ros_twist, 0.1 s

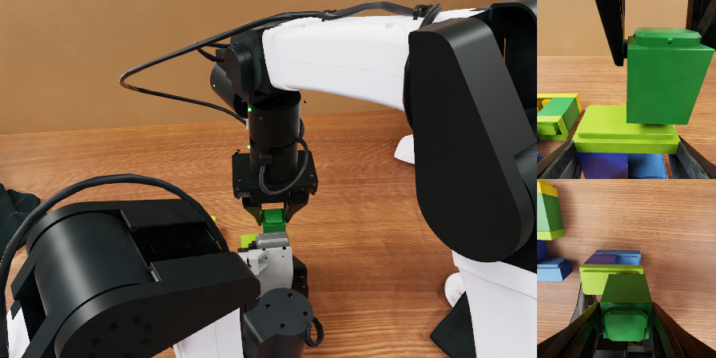R 345 -54 117, 3 3 -100, 2 -100 -3, 30. L 334 -37 50, 100 3 -8, 3 -100 -1, 61. Camera -56 -36 543, 75 -3 -66, -6 -100 -3

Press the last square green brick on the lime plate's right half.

right_twist: {linear: {x: -0.001, y: 0.001, z: -0.005}, angular: {x: 0.00, y: 0.00, z: 0.00}}
right_gripper: {position: 0.019}
left_twist: {linear: {x: 0.000, y: 0.000, z: 0.000}, angular: {x: 0.00, y: 0.00, z: 0.00}}
left_gripper: {position: 0.051}
